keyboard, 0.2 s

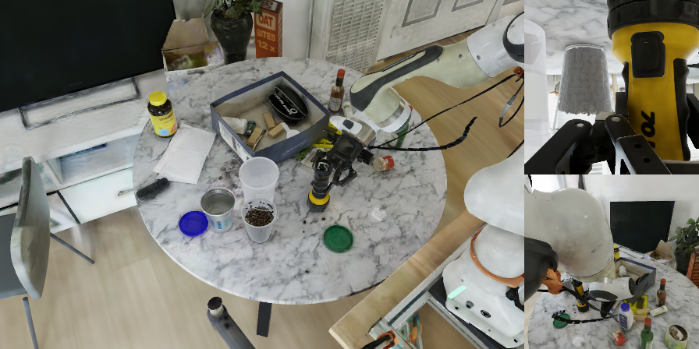R 172 992 723, -58 48 -66, 75 -2 -66, 43. Camera 1091, 0 79 61, 100 0 0

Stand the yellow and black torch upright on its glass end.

> x40
